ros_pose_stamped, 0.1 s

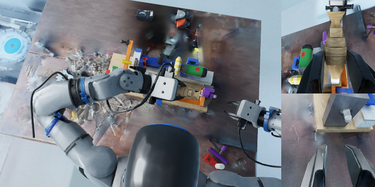R 259 -192 64, 32 73 -61, 95 -19 27, 23. L 235 -23 208, 16 -87 -48, -93 3 -36, 27. Camera -1 41 859, 31 6 -95, 19 -98 0
right_pose: {position: {x: 0.2593, y: -0.1922, z: 0.0637}, orientation: {x: -0.654, y: -0.613, z: -0.407, w: 0.176}}
right_gripper: {position: 0.0234}
left_pose: {position: {x: 0.2348, y: -0.0230, z: 0.2082}, orientation: {x: 0.531, y: -0.675, z: 0.453, w: 0.238}}
left_gripper: {position: 0.0270}

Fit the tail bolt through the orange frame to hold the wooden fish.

right_pose: {position: {x: 0.2387, y: -0.2119, z: 0.0528}, orientation: {x: -0.671, y: -0.559, z: -0.418, w: 0.251}}
right_gripper: {position: 0.0235}
left_pose: {position: {x: 0.2426, y: -0.0328, z: 0.1991}, orientation: {x: 0.574, y: -0.680, z: 0.434, w: 0.146}}
left_gripper: {position: 0.0135}
